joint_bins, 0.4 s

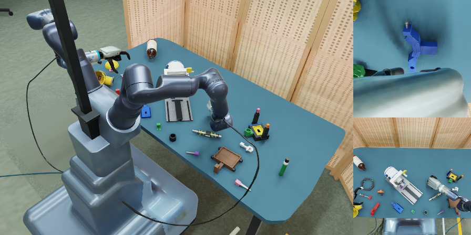R joints 60 -88 -22 -60 -82 57 -44, 500 -205 51, 45 -24 -86, 33 94 -9, 29, tips -11 91 119, -27 115 147, -30 77 98, -43 78 81, -58 81 72. L joints -11 -72 -1 -93 79 76 9, 337 373 128, 37 -45 -82, 93 13 35, 95, tips -1 68 140, 11 148 149, 17 78 90, 32 83 76, 51 85 69. Camera -399 -758 994, 52 50 -69, 70 -71 1

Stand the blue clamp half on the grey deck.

126 122 127 140 126 128 134 72 128 128 128 128 128 128 128 128 128 128 128 128 128 128 128 128 128 128 128 128 128 128 253 128 128 128 128 128 128 128 128 128 128 128 128 128 128 128
